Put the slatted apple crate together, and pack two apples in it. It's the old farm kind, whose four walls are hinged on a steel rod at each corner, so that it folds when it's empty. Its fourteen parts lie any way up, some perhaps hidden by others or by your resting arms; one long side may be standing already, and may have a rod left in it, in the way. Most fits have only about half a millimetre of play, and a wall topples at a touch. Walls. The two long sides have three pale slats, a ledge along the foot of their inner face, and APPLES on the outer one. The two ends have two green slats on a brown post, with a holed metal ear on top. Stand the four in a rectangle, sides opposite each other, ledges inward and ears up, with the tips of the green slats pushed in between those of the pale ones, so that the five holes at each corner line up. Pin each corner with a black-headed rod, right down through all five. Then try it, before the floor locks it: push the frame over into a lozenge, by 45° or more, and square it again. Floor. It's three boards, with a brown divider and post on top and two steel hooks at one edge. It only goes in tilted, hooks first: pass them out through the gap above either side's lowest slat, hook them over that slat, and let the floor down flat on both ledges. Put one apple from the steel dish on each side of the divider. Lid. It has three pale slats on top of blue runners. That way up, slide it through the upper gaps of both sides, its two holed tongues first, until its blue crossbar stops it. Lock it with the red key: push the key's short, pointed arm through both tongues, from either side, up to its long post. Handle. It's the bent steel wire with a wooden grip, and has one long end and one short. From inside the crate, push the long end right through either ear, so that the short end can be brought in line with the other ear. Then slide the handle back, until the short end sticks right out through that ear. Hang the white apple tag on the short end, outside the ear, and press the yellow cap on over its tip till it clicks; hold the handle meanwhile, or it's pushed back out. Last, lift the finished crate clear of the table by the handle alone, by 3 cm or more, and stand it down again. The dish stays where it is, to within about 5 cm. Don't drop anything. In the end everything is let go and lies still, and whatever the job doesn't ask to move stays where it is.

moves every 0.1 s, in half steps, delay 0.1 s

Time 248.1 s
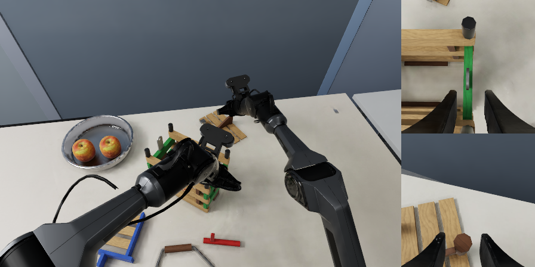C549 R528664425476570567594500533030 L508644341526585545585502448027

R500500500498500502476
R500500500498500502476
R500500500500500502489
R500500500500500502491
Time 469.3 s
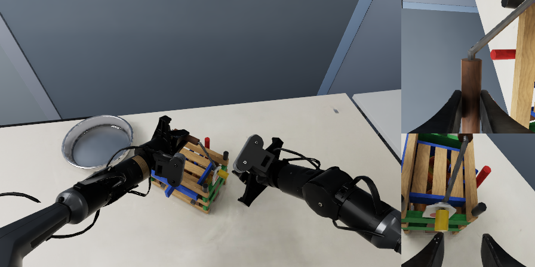C549 R520632340451565558553470579033 L488628359563530572484595474018

L513384495524506485490
L513382495526506483490
L515382496526508483490
L515382496526508483490
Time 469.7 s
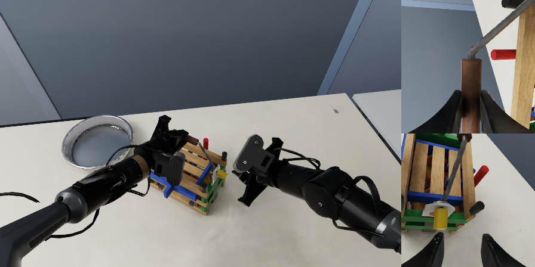C549 R520632340451565558553470579033 L488628359562531572484595473018

L515392496524506485490
L513414495520506486490
L509450495511506491490
L504486496
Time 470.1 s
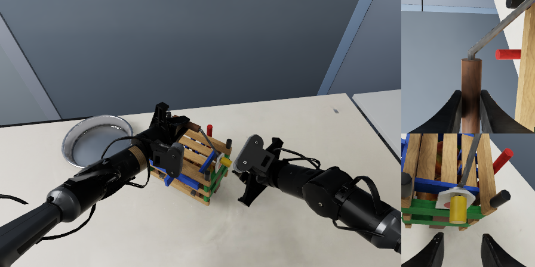C549 R520632340451565558553470579033 L490615359565519573489598484018

L498508502
L496514504
L496514504
L498512502
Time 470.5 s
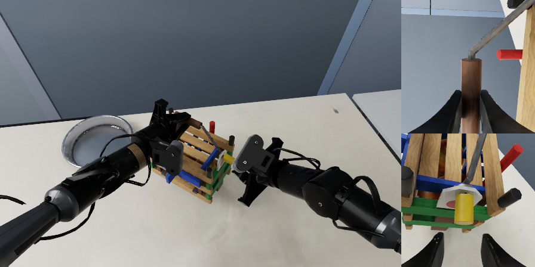C549 R520632340451565558553470579033 L490612359567517573491599485018

L500512502
L500512502
L500510500
L500508500
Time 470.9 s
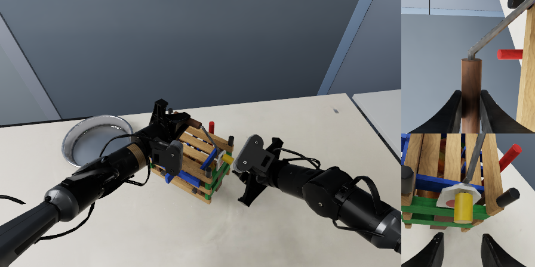C549 R520632340451565558553470579033 L490613359566517573490598485018

L500506500
hold
hold
hold
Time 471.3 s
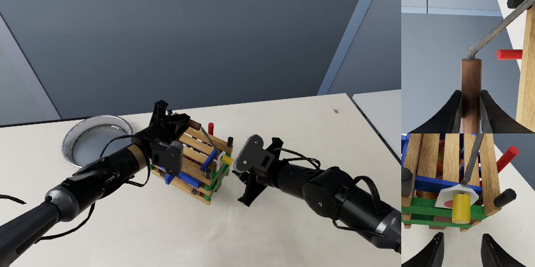C549 R520632340451565558553470579033 L490614359566518573490598484018

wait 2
L500512500
L500526500
L502538500
L502542500
L502540500
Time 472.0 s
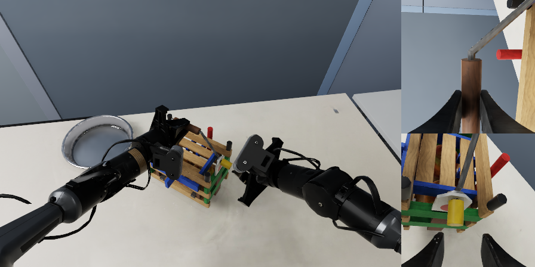C549 R520632340451565558553470579033 L489620359565521573488598483018

L504534500
L506516499504502496490
L506510497506502497490
L506508497507502495490
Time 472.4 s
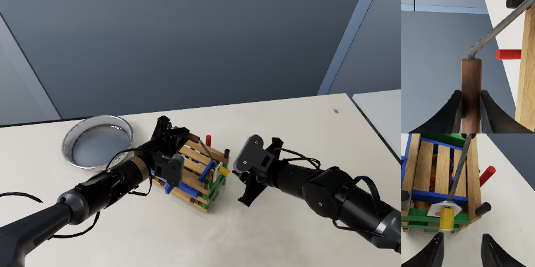C549 R520632340451565558553470579033 L489627359564522573488597481018

L506504497507502495490
L506504497505502495490
L506506497504502496490
L507510495504504498490
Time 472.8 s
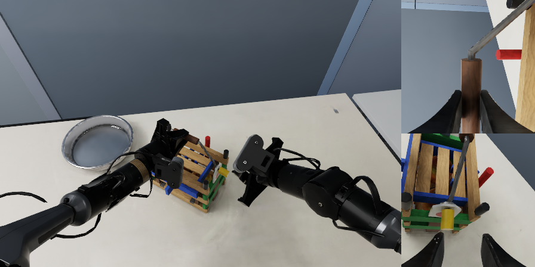C549 R520632340451565558553470579033 L488629360564521574489598482018

L509512495
L507518495
L505522495
L505522495
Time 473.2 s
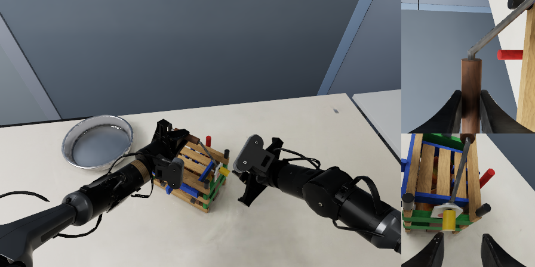C549 R520632340451565558553470579033 L489629360565518574490598484018

L505520495
L503520494
L503522494
L503522494
L503520494
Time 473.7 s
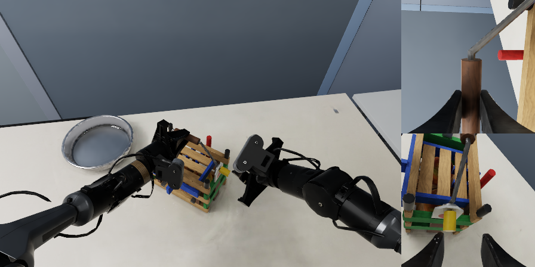C549 R520632340451565558553470579033 L489629360565517574491598485018

L503520494
L502518496
L502518496
L502516496
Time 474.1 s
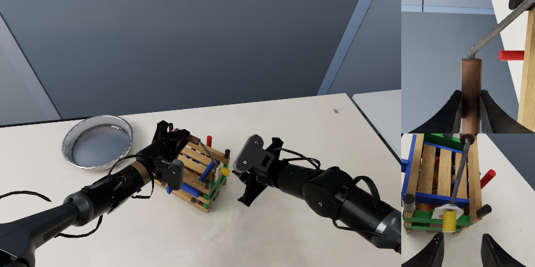C549 R520632340451565558553470579033 L489629360566516574491599486018

L502516496
L500514498
L500514498
L500514498
L500514498
L500512498
L500512498
L500512498
L500510498
L500510498
L500510498
L500510498
L500508498
L500508498
L500506500
L500506500
L500506500
L500506500
L500506500
L500504500
L500504500
L500504500
L500504500
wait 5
L496502498504500496490
L495500495511500493490
L491500491517500490490
L489500489519500488490
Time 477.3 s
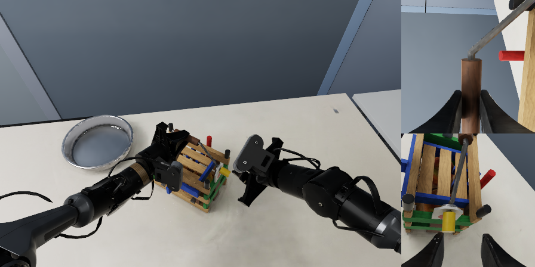C549 R520632340451565558553470579033 L489629359566513574493599489017

L491500491515500492514
L495500495509500495506
L496500500
L489490507504496500500
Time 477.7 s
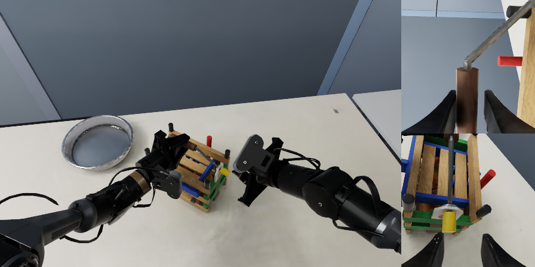C549 R520632340451565558553470579033 L490631357568506573497600494025

L485484510506494501500
L485484510506496499500
L487484509506496499500
L481492494502496500500
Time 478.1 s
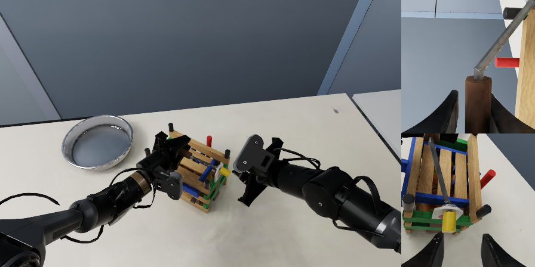C549 R520632340451565558553470579033 L490631357568507573496600494024

L474500477498496502500
L470510466496498504500
L468512464496498504500
L472514467496498504500
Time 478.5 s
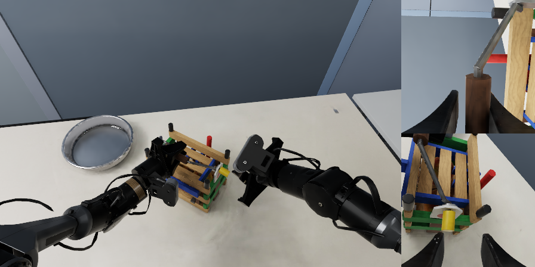C549 R520632340451565558553470579033 L486634353567510573494599491024

L476522467496500504500
L481528472496500504500
L481532474498502504500
L484536478498502504500
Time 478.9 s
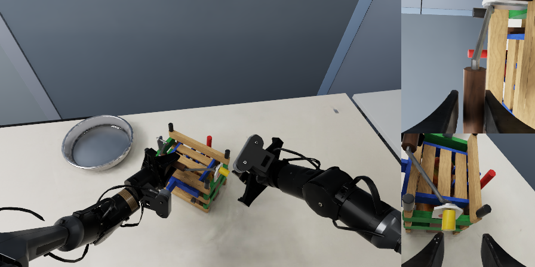C549 R520632340451565558553470579033 L483639348566515573492599487024

L486540480496500504500
L489544487495500505500
L491546491493500505500
L489538493494500503500
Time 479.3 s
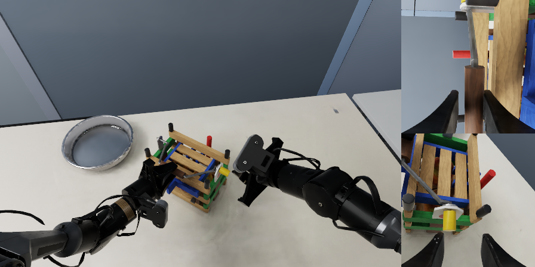C549 R520632340451565558553470579033 L481645344567518572490598485024

L485528492
L483516488
L484508486
L486504484
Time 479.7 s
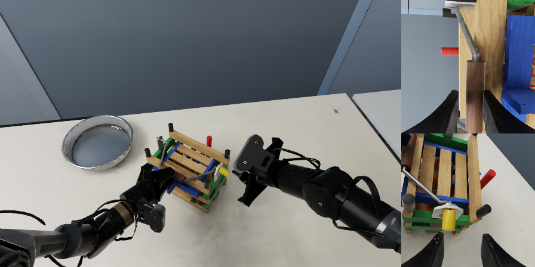C549 R520632340451565558553470579033 L479648343566520573489598483024

L488500484
L488496484
L488494484
L491494487
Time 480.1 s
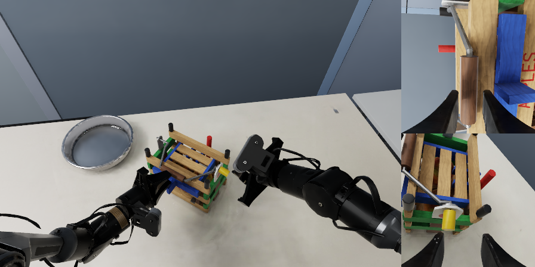C549 R520632340451565558553470579033 L477649341566521573489598482024

L495496491
L498496496
L498496496
L498496496
L498496496
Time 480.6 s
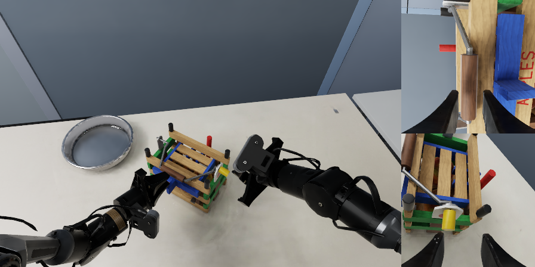C549 R520632340451565558553470579033 L476648340566520572489598482024

L500498498
hold
hold
hold
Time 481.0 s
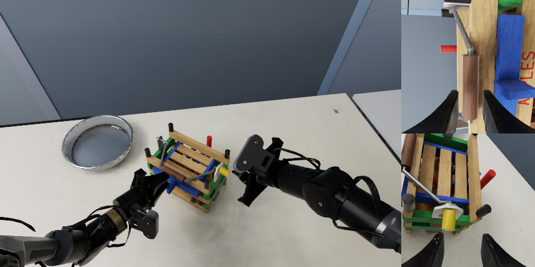C549 R520632340451565558553470579033 L476648340566520572489598483024

L487494486500498502500
L479488475502498504500
L480490478
L480496478499498506500
L480500480497496506500
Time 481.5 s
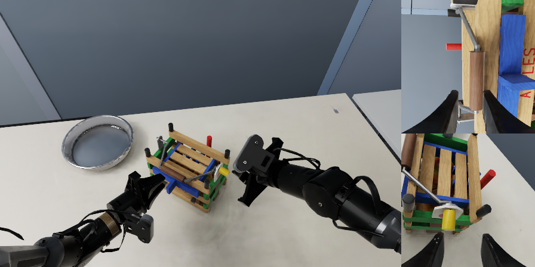C549 R520632340451565558553470579033 L473645336566519573489598484024

L480502480497496506500
L482504482495496505500
L484506486496496504500
L485506486496496504500
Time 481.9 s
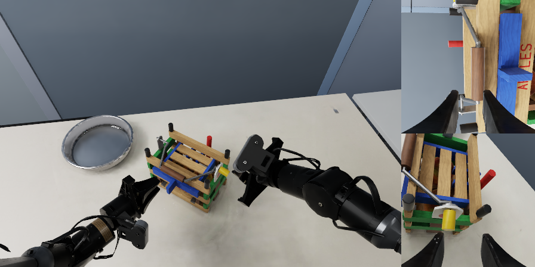C549 R520632340451565558553470579033 L470644333564520574487598485024

L485506488496496504500
L485506488
L489506491
L493508495
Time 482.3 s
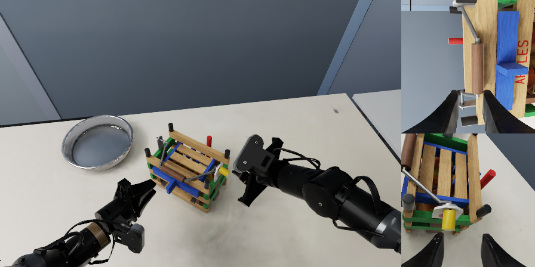C549 R520632340451565558553470579033 L468643331563520575487598485024

L496510498
L496510500
L496510500
L498510502
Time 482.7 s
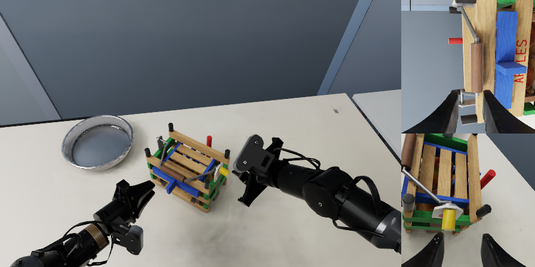C549 R520632340451565558553470579033 L468643330563521575486598484024

L498508502
L498506500
L500504500
hold
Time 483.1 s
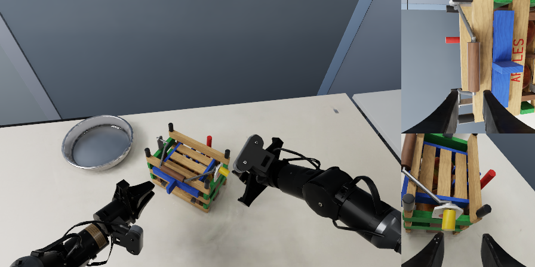C549 R520632340451565558553470579033 L468644330562522575486598483024

hold
hold
hold
hold
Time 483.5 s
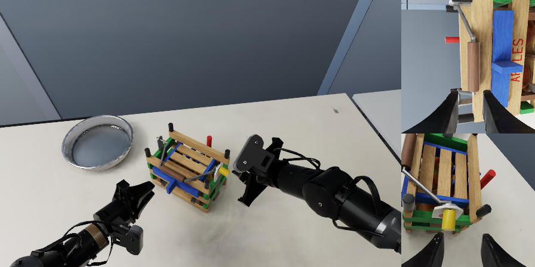C549 R520632340451565558553470579033 L468644330562522575486598483024

hold
hold
hold
hold
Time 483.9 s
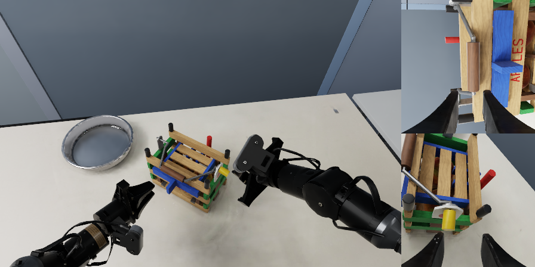C549 R520632340451565558553470579033 L468644330562522575486598483024

hold
hold
hold
hold
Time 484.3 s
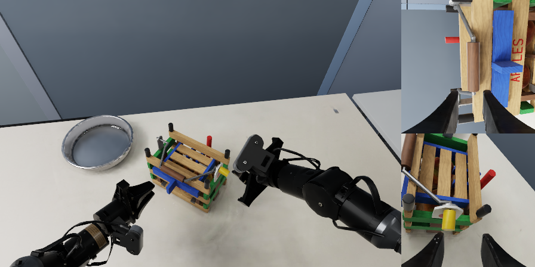C549 R520632340451565558553470579033 L468644330562522575486598483024

done
